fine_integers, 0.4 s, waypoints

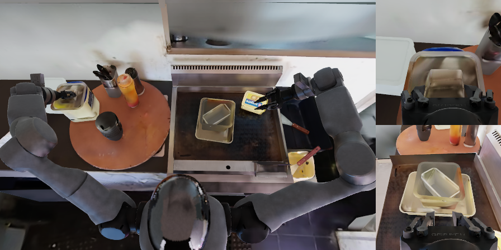R 494 -319 303, 6 70 -72, 100 -8 0, 32. L 572 613 253, 55 6 -83, 10 -100 -1, 74. Camera -24 -28 1182, 43 3 -90, 2 -100 -2
49355,-31914,30268,-18519,-17038,-7550,3235,57162,61337,25323,-29678,-1375,-8939,7392

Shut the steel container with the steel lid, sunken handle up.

49353,-31917,30245,-18518,-17062,-7536,3138,53910,53259,30474,-31237,983,-13417,5608
